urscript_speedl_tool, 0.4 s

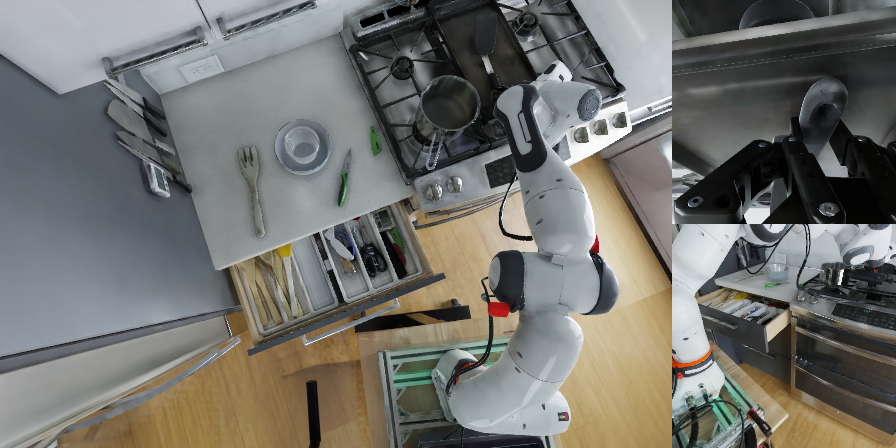R 504 941 603, -14 77 62, -98 -1 -21, 28. Camera 1017, -1 98 18, 100 1 0

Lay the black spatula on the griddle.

speedl(in_tool([-0.001, -0.001, -0.002, 0.00, 0.00, 0.00]), a=5)
rq_move(241)
